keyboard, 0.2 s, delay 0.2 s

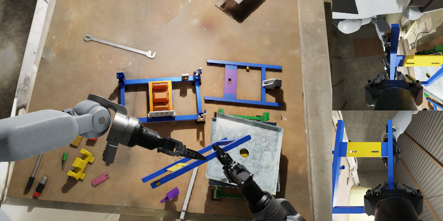R 132 822 174, -63 -28 72, 21 -96 -18, 14. L 89 814 147, 92 25 -29, -21 96 19, 27. Camera 1149, 0 95 32, 100 0 0

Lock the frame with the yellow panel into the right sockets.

R> x14 L> a22 r6 w7
